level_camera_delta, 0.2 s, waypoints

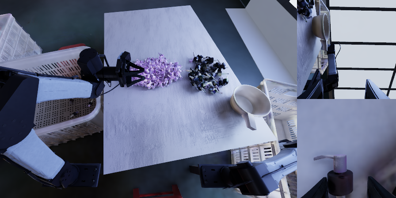R 799 930 102, 32 92 23, 86 -19 -47, 45. L -29 373 307, 100 1 0, 1 -100 1, 46. Camera 572, 0 89 46, 100 0 0

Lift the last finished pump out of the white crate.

R496516500500500504501 L498500502500499500499
